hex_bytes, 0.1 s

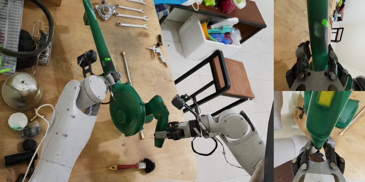R 375 685 229, -75 66 -4, 52 63 57, 34. L 219 733 441, 50 58 65, 60 -77 22, 53. Camera 863, 35 82 45, 92 -40 0

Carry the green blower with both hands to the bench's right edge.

7A883379A7F6817809FFF78686483F7F17E680EE47
